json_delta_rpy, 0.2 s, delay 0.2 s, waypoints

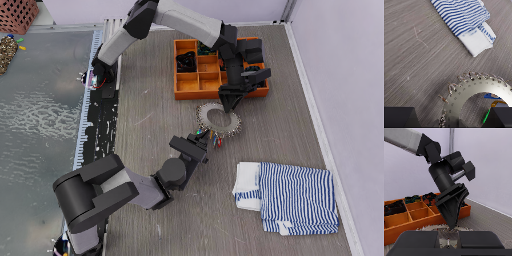R 361 -17 107, 55 83 6, 83 -55 1, 1. L 450 97 57, 13 -69 -71, -71 -57 42, 27. Camera 291 -361 832, 3 45 -89, 100 -7 0

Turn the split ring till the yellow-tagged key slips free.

{"right": {"position": {"x": 6.3, "y": 3.6, "z": 28.0}, "rotation": {"roll": 2.7, "pitch": -5.1, "yaw": -0.3}, "grip": 0.00}, "left": {"position": {"x": 2.6, "y": 7.8, "z": -20.0}, "rotation": {"roll": 2.1, "pitch": 0.4, "yaw": 1.5}, "grip": 0.00}}
